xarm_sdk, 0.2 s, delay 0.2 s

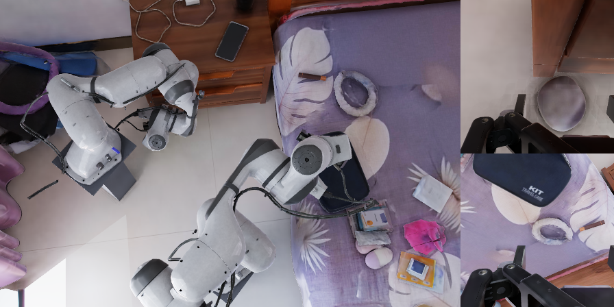R 349 -356 834, 47 1 -88, -1 100 0, 89. L 294 339 35, 41 42 -81, 71 -70 0, 89. Camera -189 -431 2303, 23 18 -96, 61 -79 0
right.set_servo_cartesian([349.2, -356.3, 833.8, 179.8, 28.1, -179.3])
right.set_gripper_position(850)
left.set_servo_cartesian([294.2, 338.7, 35.4, -180.0, -35.8, 45.4])
left.set_gripper_position(848)

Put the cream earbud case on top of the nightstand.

left.set_servo_cartesian([296.7, 343.0, 14.9, -179.8, -34.9, 44.7])
left.set_gripper_position(850)
